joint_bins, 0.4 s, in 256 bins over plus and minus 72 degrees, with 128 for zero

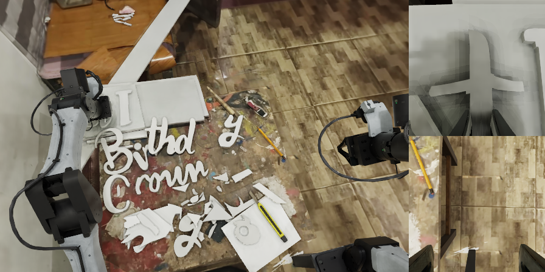R joints -9 66 65 -64 -3 -8, 259 -340 204, 42 0 -91, 0 -100 0, 68. L joints 0 146 130 -45 1 3, 612 309 59, 50 -2 -87, -5 -100 0, 18. Camera 96 83 803, 42 -10 -90, -23 -97 0

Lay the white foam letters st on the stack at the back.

128 128 128 128 128 128 176 128 129 127 130 128 128 27
